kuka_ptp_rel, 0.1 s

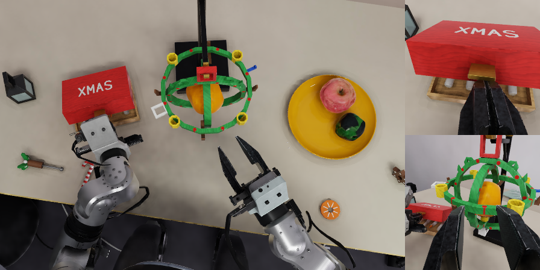R joints -21 -64 22 -51 64 9 -18, 269 -38 228, 73 67 8, 67 -74 3, 30. L joints -16 23 -4 -31 -58 45 75, 310 222 74, 74 49 -45, 55 -83 0, 0. Camera 136 -17 828, 23 5 -97, 19 -98 0

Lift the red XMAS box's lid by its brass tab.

R: PTP_REL {A1 4.71, A2 -2.41, A3 -2.57, A4 2.92, A5 0.59, A6 -3.79, A7 8.70}
R: GRIP(28.4)
L: PTP_REL {A1 -3.39, A2 0.31, A3 3.05, A4 1.72, A5 -2.98, A6 3.84, A7 0.66}
